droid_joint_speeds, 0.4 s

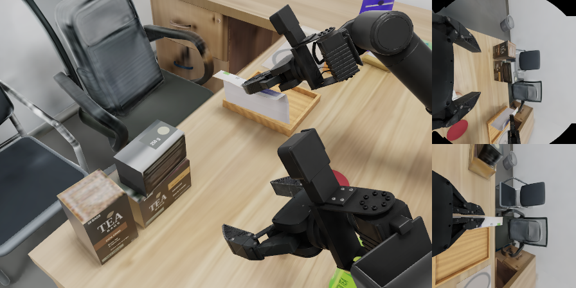R joints -18 -1 11 -112 -37 72 -42, 575 -119 148, 76 -2 -64, -2 -100 1, 9. L joints 21 16 17 -160 48 80 19, 374 220 198, 80 -14 -59, -15 -99 3, 108. Camera 208 523 685, 42 -57 -71, -81 -59 0

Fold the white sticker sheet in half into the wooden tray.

[0.00, 0.00, 0.01, 0.00, -0.01, 0.00, -0.04, 1.00, 0.00, 0.00, 0.00, 0.00, 0.00, 0.00, 0.00, 0.00]
